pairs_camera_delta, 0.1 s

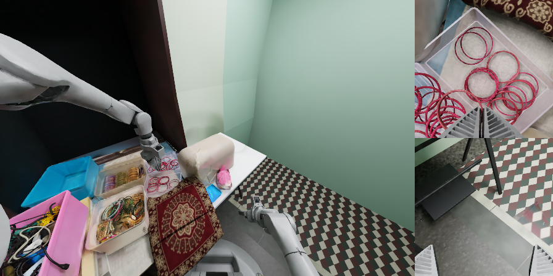R 281 500 780, 4 47 88, 100 -2 -3, 119. L -301 192 712, 2 84 55, -54 47 -70, 2. Base. Camera 651, -2 -84 -55

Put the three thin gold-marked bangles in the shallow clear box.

R: position x=+0 y=+0 z=+0 | L: position x=+5 y=+20 z=-31 rotation rx=-1.8 ry=+1.3 rz=+2.2 grip=-2
